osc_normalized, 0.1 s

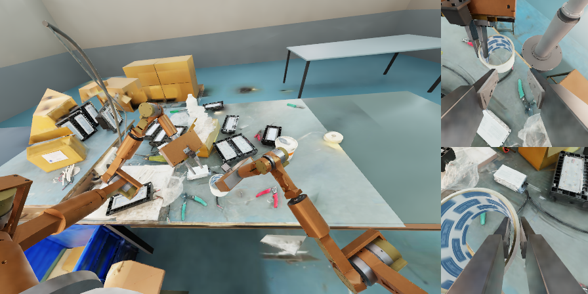R 590 175 155, 31 56 -77, 87 -49 0, 8. L 554 281 230, -27 -56 -78, -91 41 3, 33. Base. Head 19 43. Camera 206 16 705, 69 29 -66, 30 -95 -10

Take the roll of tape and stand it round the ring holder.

[0.000, 0.000, 0.000, 0.000, 0.000, 0.000, 1.00, -0.019, -0.072, -0.053, -0.012, -0.017, -0.051, 0.20, 0.000, 0.000, -0.002, 0.000, 0.000]
